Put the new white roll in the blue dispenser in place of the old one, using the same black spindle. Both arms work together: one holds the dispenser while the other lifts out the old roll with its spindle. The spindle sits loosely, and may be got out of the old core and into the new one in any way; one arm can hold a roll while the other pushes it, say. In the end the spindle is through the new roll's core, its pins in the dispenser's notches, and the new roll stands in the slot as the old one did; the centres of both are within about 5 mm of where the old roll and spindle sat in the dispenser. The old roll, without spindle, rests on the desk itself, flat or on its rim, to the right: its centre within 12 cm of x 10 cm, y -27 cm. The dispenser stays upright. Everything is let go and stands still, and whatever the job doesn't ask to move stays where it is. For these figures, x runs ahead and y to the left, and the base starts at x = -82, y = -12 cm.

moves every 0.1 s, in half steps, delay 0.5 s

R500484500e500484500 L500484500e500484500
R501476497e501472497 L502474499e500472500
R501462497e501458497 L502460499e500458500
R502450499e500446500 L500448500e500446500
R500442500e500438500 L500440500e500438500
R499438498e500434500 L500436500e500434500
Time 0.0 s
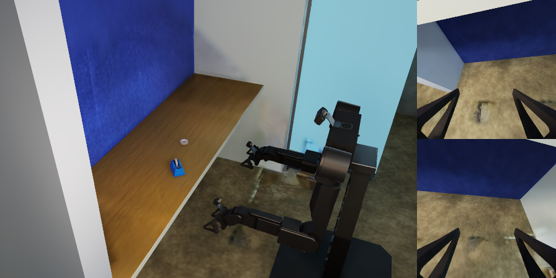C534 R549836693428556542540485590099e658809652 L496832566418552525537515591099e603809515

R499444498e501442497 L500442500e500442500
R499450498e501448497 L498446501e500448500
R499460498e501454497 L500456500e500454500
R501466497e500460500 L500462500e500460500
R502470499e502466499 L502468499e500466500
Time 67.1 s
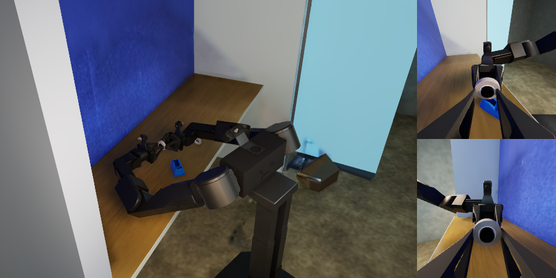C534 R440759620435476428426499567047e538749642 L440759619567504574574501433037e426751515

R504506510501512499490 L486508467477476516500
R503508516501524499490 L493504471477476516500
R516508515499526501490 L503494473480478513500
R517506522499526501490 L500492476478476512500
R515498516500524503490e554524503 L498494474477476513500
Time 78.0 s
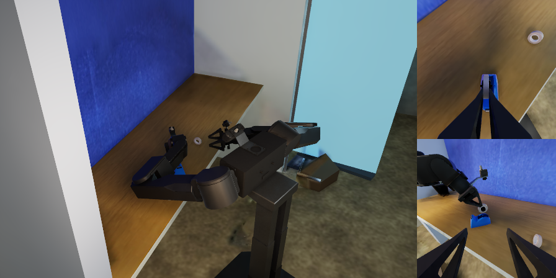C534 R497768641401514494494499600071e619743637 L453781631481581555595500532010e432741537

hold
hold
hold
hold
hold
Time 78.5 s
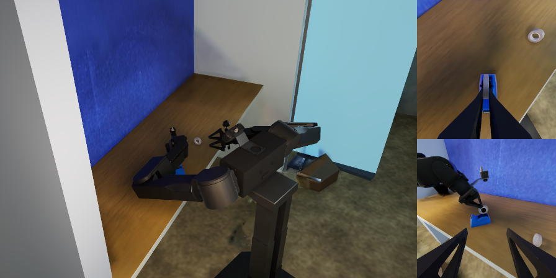C534 R497768641401514494494499600071e620742637 L454782632481581555595500532010e433742538

hold
L504500499
L510500499
L511502498
L511502501
L507500499
L506496500
L503494500
L503494500
L503494500
L503494500
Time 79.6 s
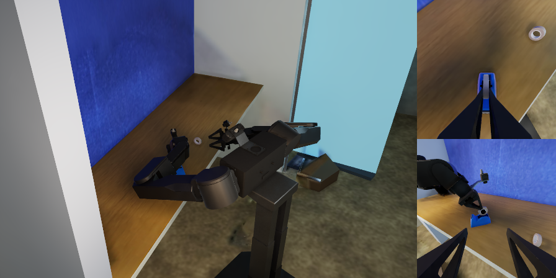C534 R497768641401514494494499600071e620742637 L455784632481582554595500533010e433743538

L503496500
L503496500
L503496500
L503496500
L503496500
L503496500
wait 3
L500502500
L500504500500498500490
L500508500
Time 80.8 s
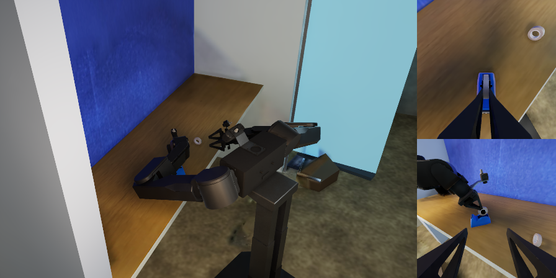C534 R497768641401514494494499600071e620742637 L456784632481582555595500532010e433743538

L504512499
L501514499
L500514500
L499510499
L499508499
L497506500
L497506500
L497506500
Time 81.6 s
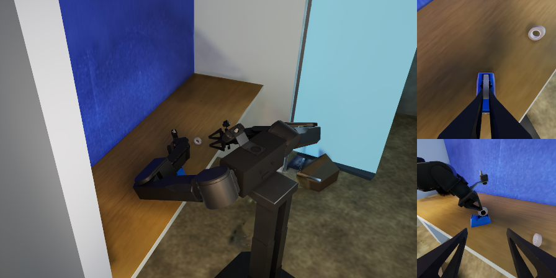C534 R497768641401514494494499600071e620742637 L456785632481581555594500533010e434744538

L497506500
L497504500
L494502500
L494500500
L496500501
hold
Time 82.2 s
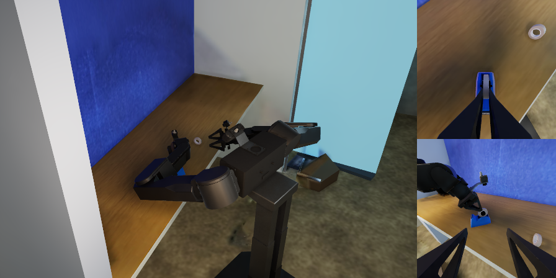C534 R497768641401514494494499600071e620742637 L456786631481582555595500533010e434744538

hold
hold
hold
L500500500
L500504500
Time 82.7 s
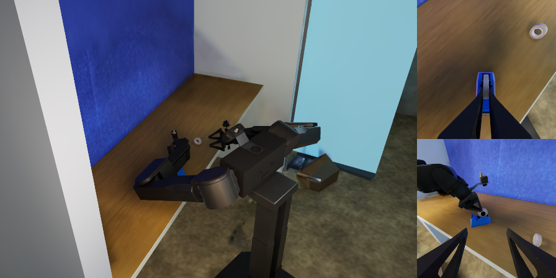C534 R497768641401514494494499600071e620742637 L456786632481582554594500533010e434744538

L500506500
L499510499
L500510500
L499510499
L501506499
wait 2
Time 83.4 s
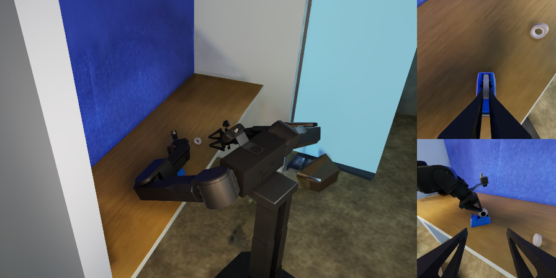C534 R497768641401514494494499600071e620742637 L456787632481582555594500533010e434745538

hold
L499504499
L499506499
L499508499
L499508499
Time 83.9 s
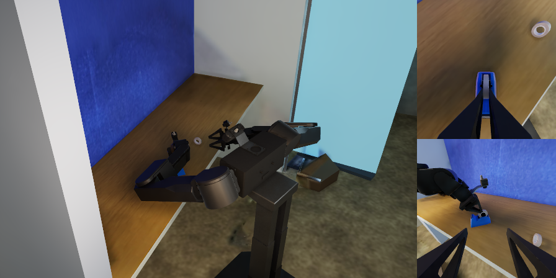C534 R497768641401514494494499600071e620742637 L456788632481582555594500533010e434746538

L499508499
L499508499
L499508499
L497508500
L497510500
L499510499
L501506499
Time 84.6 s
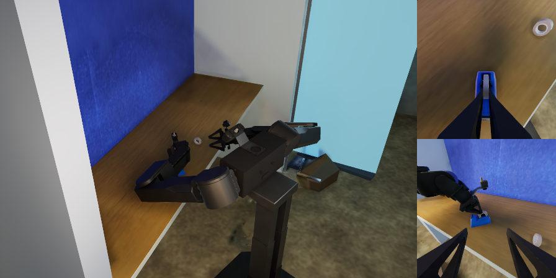C534 R497768641401514494494499600071e620742637 L456790631481582554594500533010e435747538

hold
hold
hold
hold
L500500500500500500528
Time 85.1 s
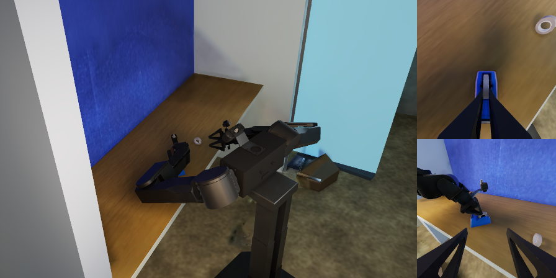C534 R497768641401514494494499600071e620742637 L456792631481582554594500533010e435748537

L500498500500500500528
L500498500500500500523
L500500500500500500505
hold
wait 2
L499488499
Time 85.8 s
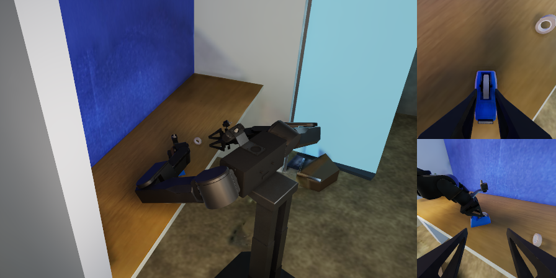C534 R497768641401514494494499600071e620742637 L456792631481582554594500533036e435748537

L500478497
L501466499
L501454501
L503438500
L501432499
L506422492504504502500
L502416485
L493418466511506503500
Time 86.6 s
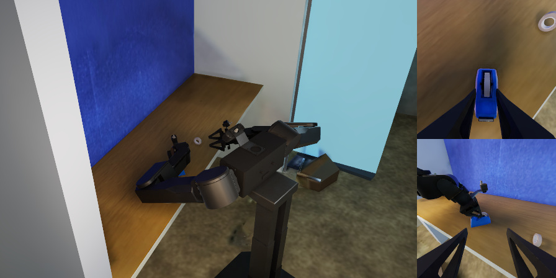C534 R497768641401514494494499600071e620742637 L456791630481583552594500534037e435746538

L488430446515510505500e459486437
L482452427517512504500
L488468424517514501500
L495484426514514501500
L499484452510510502500
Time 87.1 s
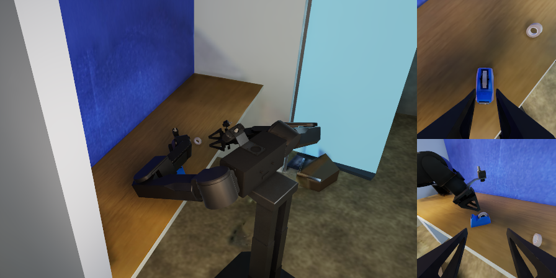C534 R497768641401514494494499600071e620742637 L458778628482582554595500532037e431741535

L500480462508508500500
L499478463510508502500
L496484457508506500500
L493488463506504500500
L499484472506506500500
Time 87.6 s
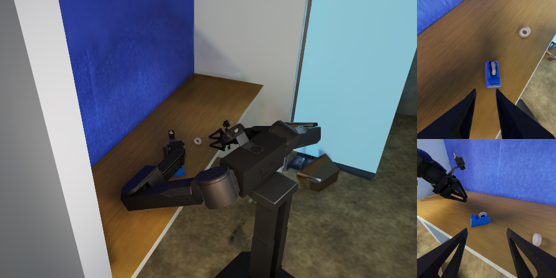C534 R497768641401514494494499600071e620742637 L453773612484576563597500525037e424742519

L500484476506506500500
L497486476506502500500
L500488476504504499500
L503488476504504499500
L498486477
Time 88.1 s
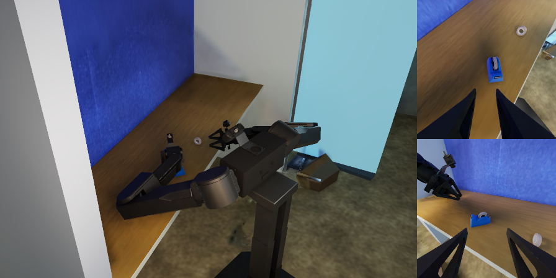C534 R497768641401514494494499600071e620742637 L453771607486572568598500520037e421743510

L501488483
L502488490e499504484
L500488492
L502490493
L502488493
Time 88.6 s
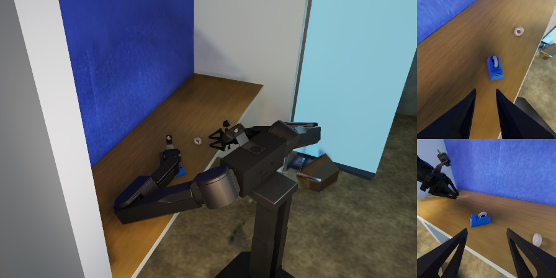C534 R497768641401514494494499600071e620742637 L452771603487571570598500518037e421743505

L502488493
L500490494
L499494496
L501496499
hold
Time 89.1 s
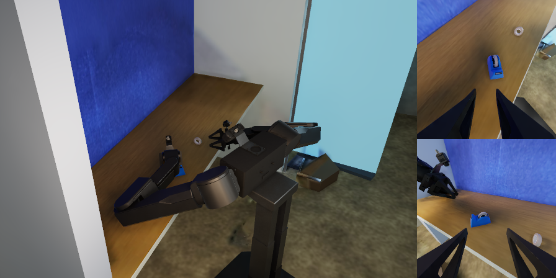C534 R497768641401514494494499600071e620742637 L452771602487570570598500518037e421744504

hold
hold
hold
hold
hold
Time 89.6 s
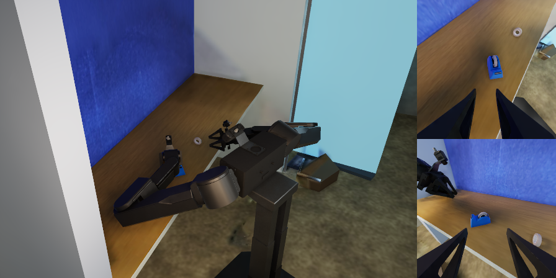C534 R497768641401514494494499600071e620742637 L452770602488570571598499518037e420744503

hold
hold
hold
hold
hold
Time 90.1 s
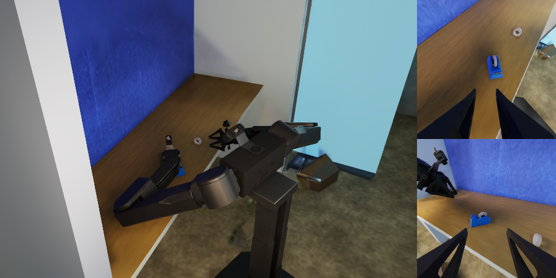C534 R497768641401514494494499600071e620742637 L452770602488570571598499518037e420744503

hold
hold
hold
hold
hold
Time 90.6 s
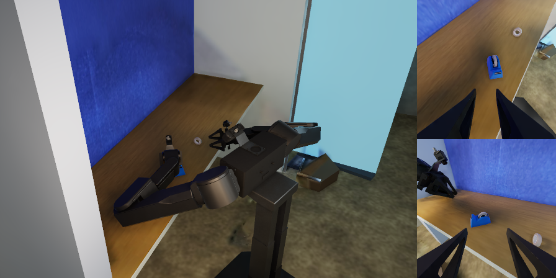C534 R497768641401514494494499600071e620742637 L452770602488570571598499518037e420744503

done
